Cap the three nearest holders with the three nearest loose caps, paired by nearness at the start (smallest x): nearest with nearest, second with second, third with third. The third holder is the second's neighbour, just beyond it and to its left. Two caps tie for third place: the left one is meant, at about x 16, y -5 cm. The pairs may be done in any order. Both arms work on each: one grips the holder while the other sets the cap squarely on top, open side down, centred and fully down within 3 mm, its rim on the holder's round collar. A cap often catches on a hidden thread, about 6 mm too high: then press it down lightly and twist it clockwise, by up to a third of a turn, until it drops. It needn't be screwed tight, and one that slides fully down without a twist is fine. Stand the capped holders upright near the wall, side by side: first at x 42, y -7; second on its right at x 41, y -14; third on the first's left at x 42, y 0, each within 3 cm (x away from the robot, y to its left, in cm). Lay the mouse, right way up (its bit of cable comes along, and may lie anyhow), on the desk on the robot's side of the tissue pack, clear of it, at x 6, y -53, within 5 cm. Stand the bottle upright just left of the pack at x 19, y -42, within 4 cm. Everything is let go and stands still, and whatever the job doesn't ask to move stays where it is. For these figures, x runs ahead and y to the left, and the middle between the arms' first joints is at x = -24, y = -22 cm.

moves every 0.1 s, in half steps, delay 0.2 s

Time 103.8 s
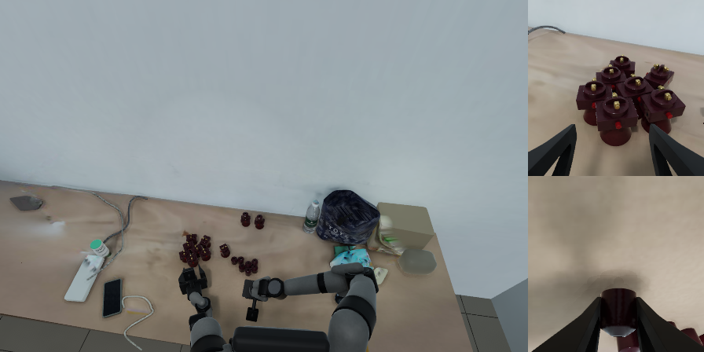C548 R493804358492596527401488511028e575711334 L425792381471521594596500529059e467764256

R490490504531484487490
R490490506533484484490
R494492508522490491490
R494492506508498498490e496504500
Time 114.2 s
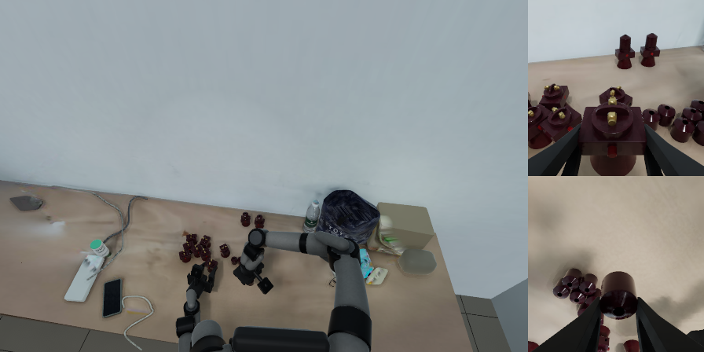C548 R488773360500600500429500429028e558684342 L448783379537521590593500462047e456760250

R486484501500482500490 L537498482500540500490
R484486503500482502490 L535496482500540500490
R488488503500482502490 L537492484502542500490
R488490501500482502490 L537492484502542500490
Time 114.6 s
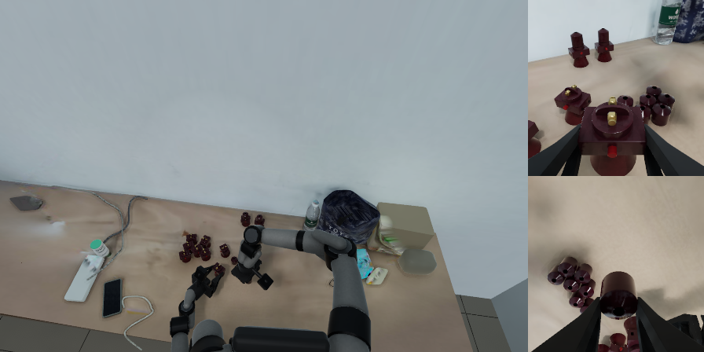C548 R487770360500600500437500422028e556684342 L456784375558522578580499441047e449758250

R488494499500482502490 L537492484502540500490
R488498497498482502490 L541492484502540498490
R486500497498482502490 L539494482502540498490
R486500495498482502490 L537494482502540500490
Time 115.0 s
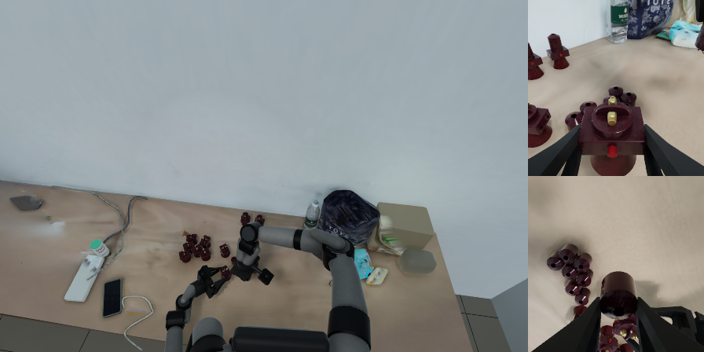C548 R486767362500600502447501415028e554684343 L463784371578522559560500420047e441757254

R486502495498482502490 L537492484502542500490
R488504495498482502490e486504501 L537492484502542500490
R488504493498482502490e484498501 L531490487502536500490
R490504494500484500490 L525490487502530500490
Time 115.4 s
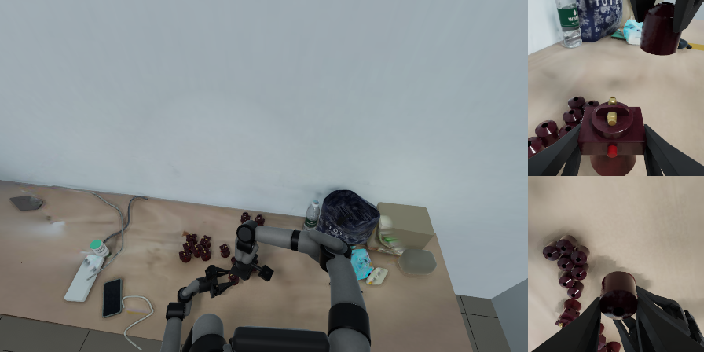C548 R484767362499600501459501409028e553688343 L473784367593522531532499405047e434755262

R490502498500488500490 L520494489502526500490
R492502494498492500490 L510496496502516498490
R492502492498494502490e488476497 L508494498502512500490e475484521
R492502492498492502490e486466495 L510494496500512500490e469480521
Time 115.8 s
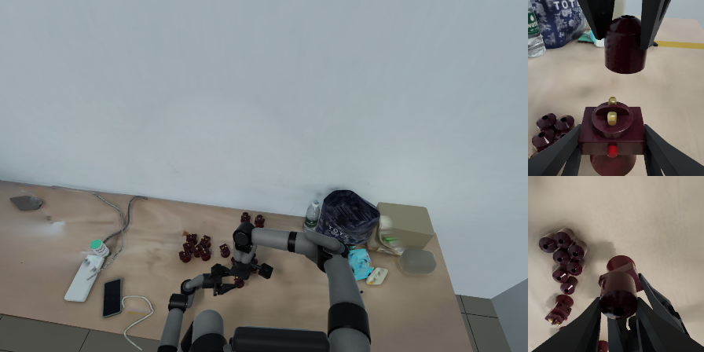C548 R483768363499600502468501405028e551689344 L478784364597522513513500401047e430754268

R494500502502492500490 L510494498500512500490
R490498504502494502490 L506494500502510500490
R490500498 L508494496502512498490
R494502496500494500490e486476495 L508496496502512498490e479484523
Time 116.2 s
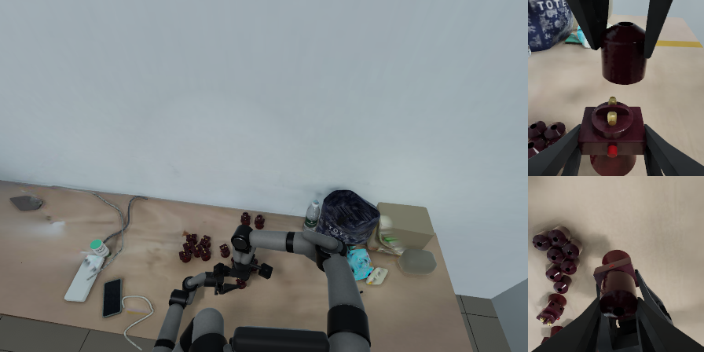C548 R483768362499600500472500404028e550686343 L480784363597522505505499400047e425751272

R494502496500494500490e484470495 L508496496502512500490e475480525
R494500502 L502494500
R496500504 L498492504
R496502502 L500494502
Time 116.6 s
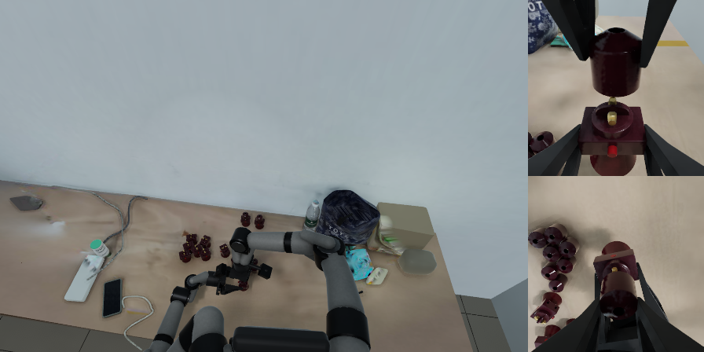C548 R482768361499600500474500403028e548683343 L482784361598522497497500400047e423749275

L500496502
R496500500 L500496502
L500496502
L500496502
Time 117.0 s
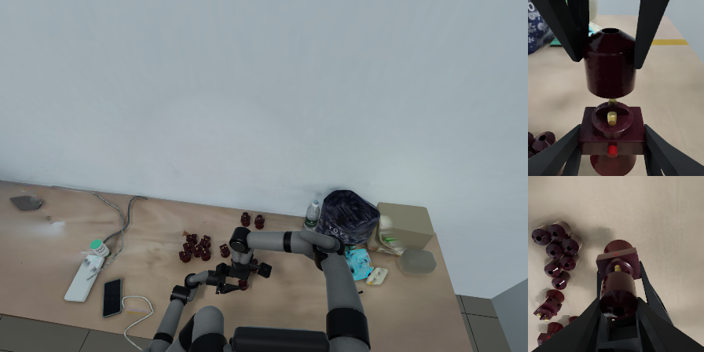C548 R482768362499600501475500403028e548683343 L482784362597522497497500400047e422749276

hold
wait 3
R496506500
R494510502
R494516500
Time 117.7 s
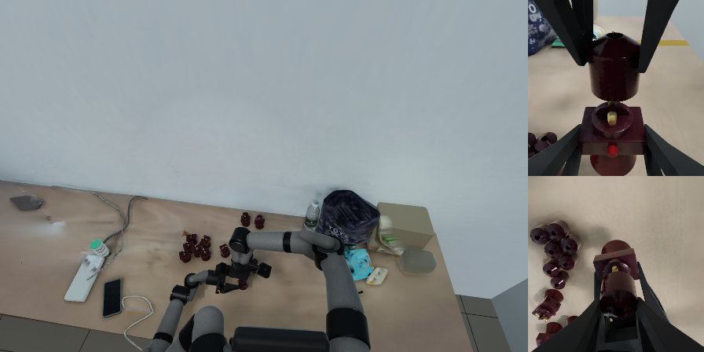C548 R481768362499600501475500403028e547683343 L482783362598522497497500400047e422749276

R496520498
R500522496e490496498
R500518498e490492496
R498510498
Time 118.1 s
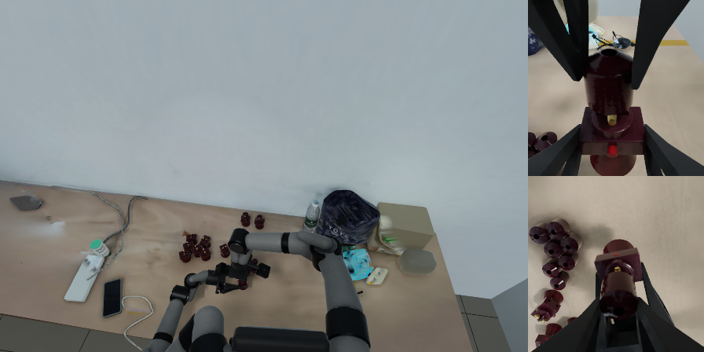C548 R481771362499600501475500403028e546684343 L482783362598522497497500400047e422749276

R500508502
R500512500
R500514500
R502514500
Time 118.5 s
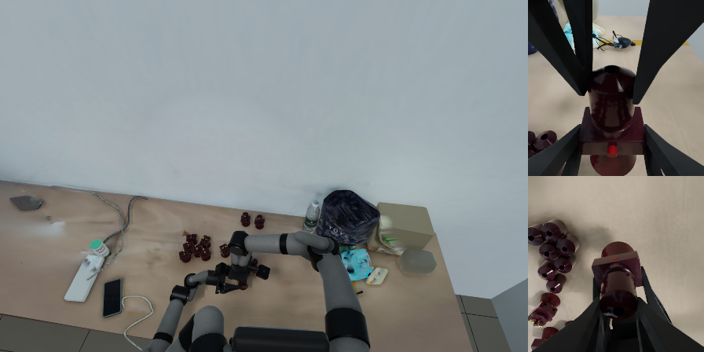C548 R480773362499600501475500403028e545683342 L481784362598522497497500400047e422749276

R502512500 L502496500
R502510502 L502494500
R502510502 L502494500
R502510502 L502494502
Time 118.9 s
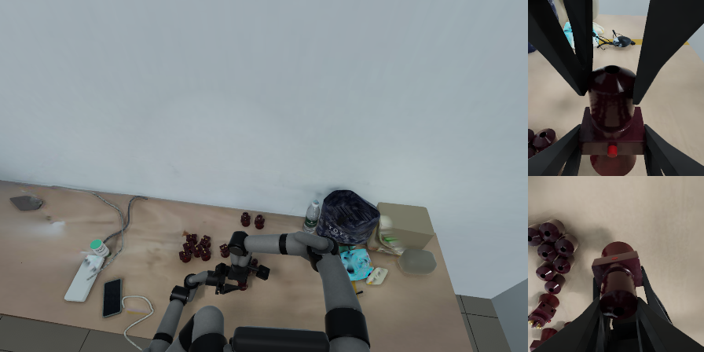C548 R480773362499600500475500403028e544684342 L481784362598522497497499400047e422749276

R502508500 L502494502
R502508500 L502494500
R502508500 L502494502
R502508500 L502494502
R502508500 L502496502
R502510500 L502496502
R502508500 L502496502
R502508500 L502496502
R502508500 L500496502
R502508500 L500496502
R502508500 L502496502
R502510502500524500490
R502510502500546502490
R502508504500558502490 L500496500
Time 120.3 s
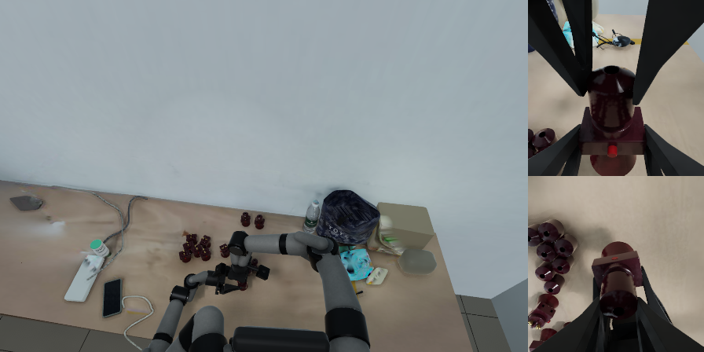C548 R480774362499600500472500404028e544683342 L481784362597522497497499400047e422749276

R502508504500560502490 L500496500
R502508504500558500490 L502496500
R504508504500558500490 L502496500
R504508502498558500490
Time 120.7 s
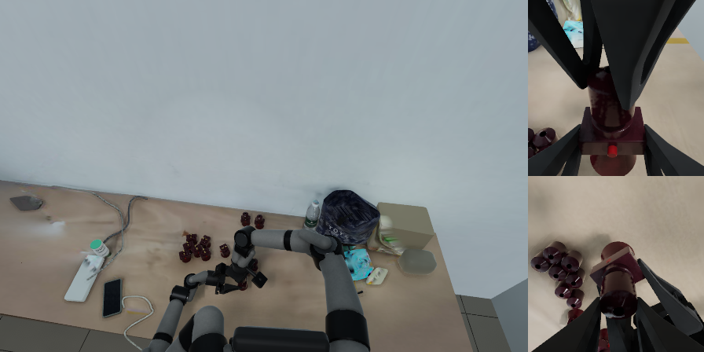C548 R480774362498600500438499421028e547681342 L481784362597523497497499400047e422749276

R504508500498558500490 L502496498
R504506498500558500490 L502498498
R506506498500558498490 L504498496
R506506498498556498490 L504500496
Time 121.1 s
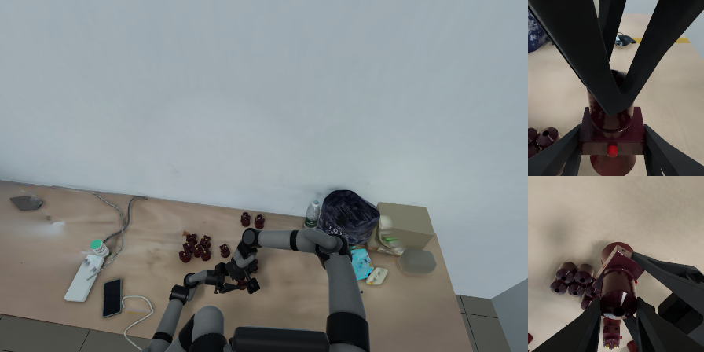C548 R480774363497600501412498453028e550678341 L481784362597523497497500400047e422749276

R508506498496556500490 L504502496
R508506496496558500490 L504504496
R508506496496558500490 L504504494
R506506494498558500490 L502504494
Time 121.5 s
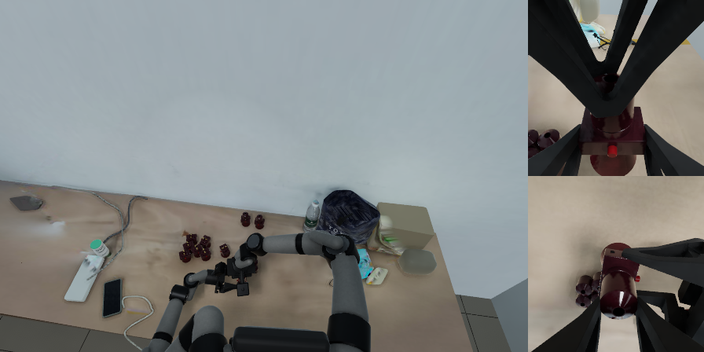C548 R481774364498600501401499486028e554677340 L481783363597522498497500400047e422749276

R506506494496556500490 L502506494
R506508492496556500490 L504506494
R504508492496558502490 L502506494
R502508490496558502490e510530506 L502506494
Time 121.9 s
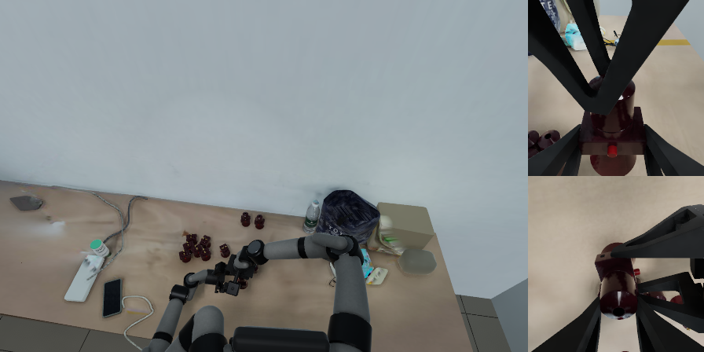C548 R481774364499600502405498532028e557678340 L481783363598522498497500400047e422749276

R502508492494556502490e508536508 L502506496
R500508490494532502490 L502506496
R500508492496510502490 L502506496
R498508494 L500506496
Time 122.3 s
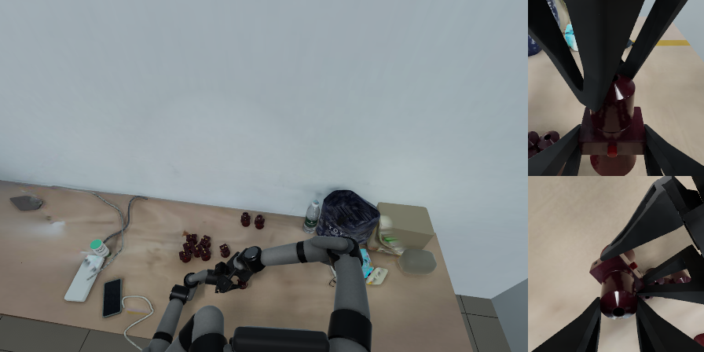C548 R482774363499600502423498564028e558681341 L481783363598522498497500400047e422749276

R498508494 L500506496
R498508494 L500504498
R498506494 L500504498
R498506494 L500504498
R498506494 L500504498
R498506494 L500504498
R498506494
R500506496
R498506494
R498506494
R498506496
R498506496
R498502496498502502520
R498496496498500502520
R498498496498500502517
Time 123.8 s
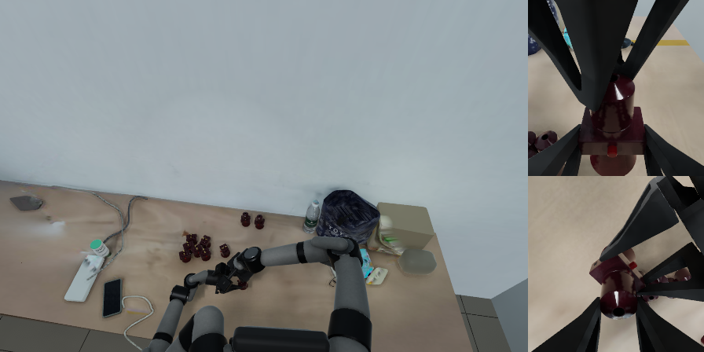C548 R482774363499600501426499567028e558682341 L481783362598522497497500400047e422749276

R498498496 L488512505e490492502
R500492496 L488510505e486488505
R500486494 L492508502
R504470494 L494504502
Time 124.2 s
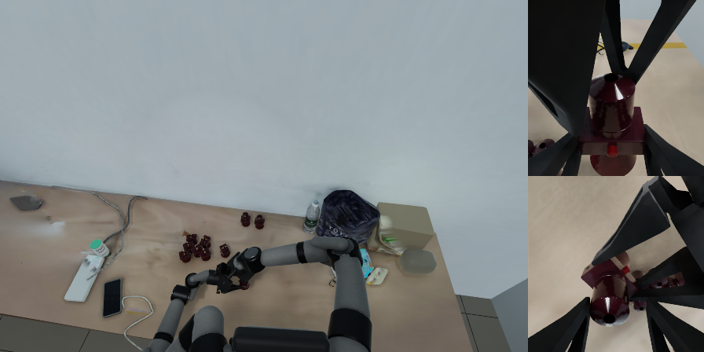C548 R482774363499600501426499567046e558682341 L483782361598521496496501400047e422749276

R504454496 L496502502
R518450499498502500539 L495502514498490500490
R536458496496502500539 L493500526498482500490e490492500
R558470499498502500525 L488500543496472502490e496496498
